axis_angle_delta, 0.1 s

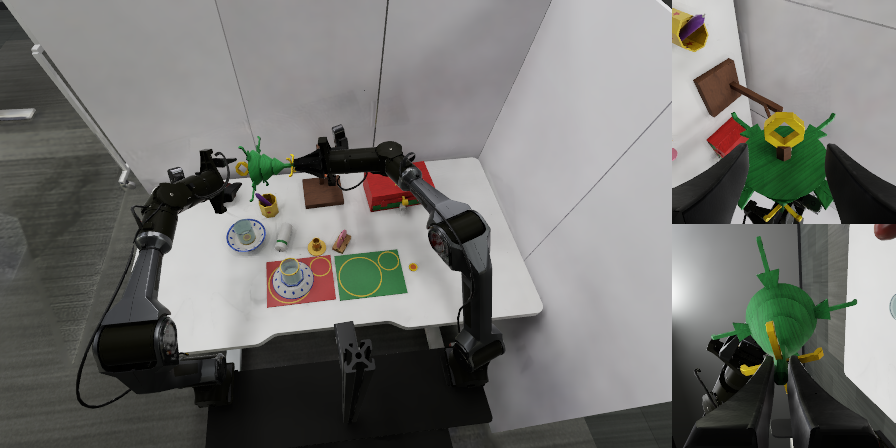R 423 68 327, 12 98 -14, -5 -13 -99, 11. L 407 226 329, 77 -42 -48, 55 5 83, 54. Camera -181 10 975, 55 -2 -84, -7 -100 -1

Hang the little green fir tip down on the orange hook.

right rotation: -0.08 0.82 0.57 0.1; gripper: 0.0
left position: 1.5 -0.7 -0.8; rotation: -0.55 0.72 -0.42 0.8; gripper: 5.3
